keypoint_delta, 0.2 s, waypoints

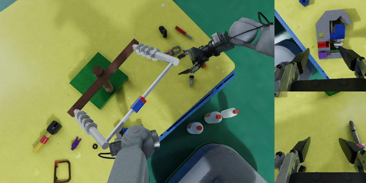R 186 902 289, -68 71 -21, -29 1 96, 65. L -6 894 -37, 0 100 0, -21 0 98, 64. Camera 957, 0 98 19, 100 0 0

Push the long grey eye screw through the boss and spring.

R512494535502504506504504497 L502500501501500500501501500
